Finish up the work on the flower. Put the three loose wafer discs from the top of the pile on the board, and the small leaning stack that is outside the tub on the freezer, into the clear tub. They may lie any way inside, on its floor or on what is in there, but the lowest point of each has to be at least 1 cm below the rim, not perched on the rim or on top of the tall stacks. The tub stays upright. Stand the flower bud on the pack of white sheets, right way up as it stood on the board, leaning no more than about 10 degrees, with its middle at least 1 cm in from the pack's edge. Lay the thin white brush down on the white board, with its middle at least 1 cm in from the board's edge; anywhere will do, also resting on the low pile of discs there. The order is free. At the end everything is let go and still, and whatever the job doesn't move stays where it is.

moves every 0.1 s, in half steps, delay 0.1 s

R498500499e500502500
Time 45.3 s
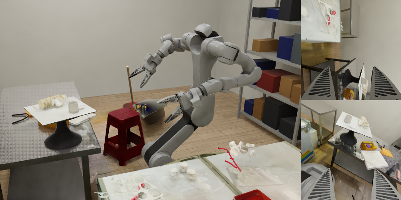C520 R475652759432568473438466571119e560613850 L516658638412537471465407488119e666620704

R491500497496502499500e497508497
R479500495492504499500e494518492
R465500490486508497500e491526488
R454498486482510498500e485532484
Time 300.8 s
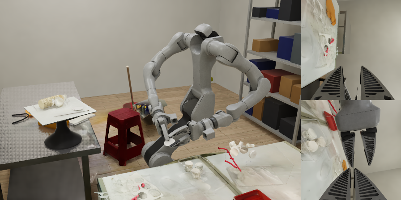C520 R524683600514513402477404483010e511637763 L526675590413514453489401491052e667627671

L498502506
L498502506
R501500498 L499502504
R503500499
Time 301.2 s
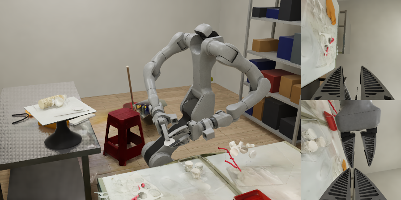C520 R524683600514513402477404484010e511638763 L525675590413514453489401491052e667627671

R503500499500500500490
R503498499500500500490
hold
hold
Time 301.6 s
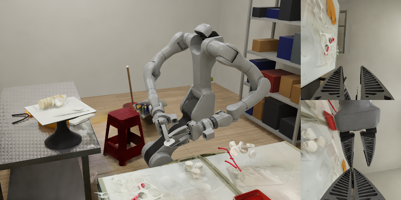C520 R524682600514513402477404484002e511638763 L525676590413515454488401491052e667627671

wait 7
R501500503
R501500504
hold
R501500504
R501500504
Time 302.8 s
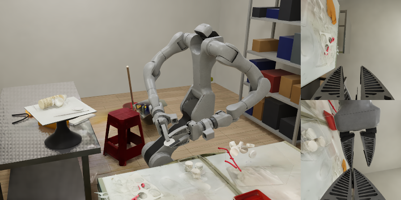C520 R524682601514513402477404484002e511638764 L525676591413515454489401491052e667627671

R502500505
R502500505 L501500496
R502500505 L502500494
R502500505 L502500494
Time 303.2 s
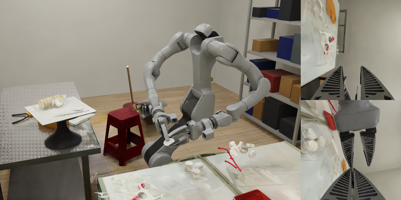C520 R523682601514513402477404484002e511637764 L525676591412514454489401490052e667627671

R502500505 L503500492
R504500506 L503500492
R504500506 L505500491
R505500504 L505500491
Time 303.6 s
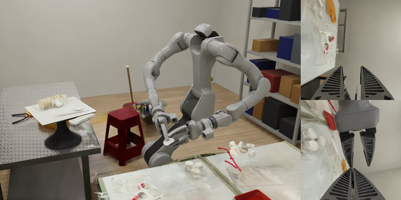C520 R523682602513513402477404484002e511637765 L524676592412514455489401490052e667627671

R505500504 L506502489
R506502502 L506502489
R506502502 L506502489
R506502502 L506502489
R506502502 L506502489
R506502502 L506502489
R506502502 L506502489
R506502502 L506502489
R506502502 L506502489
R506502502 L506502489
R506502502 L506502489
R506502502 L506502489
R506502502 L506502489
R506502502 L506502489
R506502502 L506502489
R506502502 L506502489
R506502502 L506502489
R506502502 L506502489
R506502502 L506502489
R506502502 L506502489
R506502502 L506502489
R506502502 L506502489
R506502502 L506502489
R506502502 L506502489
R506502502 L506502489
R506502502 L506502489
R506502502 L506502489
R506502502 L506502489
R506502502 L506502489
R506502502 L506502489
R506502502 L506502489
R506502502 L506502489
R506502502 L506502489
R506502502 L506502489
R506502502 L506502489
R506502502 L506502489
R506502502 L506502489
R506502502 L506502489
R506502502 L506502489
R506502502 L506502489
R506502502 L506502489
R506502502 L506502489
R506502502 L506502489
R506502502 L506502489
R504502499 L506502489
R505502498 L506502489
R506502496 L506502489
R505502498 L505502491
